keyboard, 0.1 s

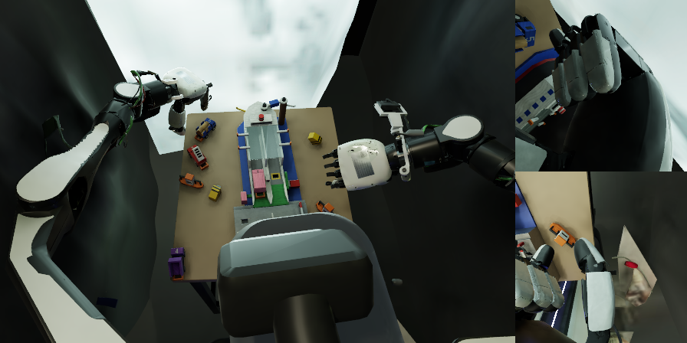R 212 639 353, 1 97 -25, 100 1 9, 27, tips 43 100 66, 46 47 72, 22 75 5, 35 74 -9, 46 75 -28. L -172 704 582, 43 87 -26, 54 -1 84, 79, tips 34 -126 75, 37 -21 79, 22 -73 14, 35 -74 -2, 50 -73 -16. Camera 765, 1 86 51, 100 -1 0

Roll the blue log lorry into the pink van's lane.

R> z4 L> d7 f4 w1 z5
